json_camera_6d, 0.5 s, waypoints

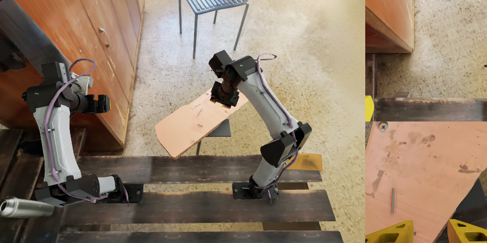R 149 -76 778, -5 29 95, 92 39 -7, 27. L -335 -58 715, 1 2 100, 100 -5 -1, 94. Camera 749, -1 -47 -88
{"right": {"position": [0.149, -0.076, 0.778], "rotation": [0.392, -0.874, 0.289, 0.919, 0.389, -0.069], "gripper": 0.027}, "left": {"position": [-0.335, -0.058, 0.715], "rotation": [-0.051, -0.999, 0.018, 0.999, -0.051, -0.010], "gripper": 0.094}}

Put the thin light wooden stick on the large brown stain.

{"right": {"position": [0.080, -0.058, 0.821], "rotation": [0.509, -0.777, 0.371, 0.860, 0.478, -0.179], "gripper": 0.027}, "left": {"position": [-0.335, -0.058, 0.715], "rotation": [-0.051, -0.999, 0.018, 0.999, -0.051, -0.010], "gripper": 0.094}}
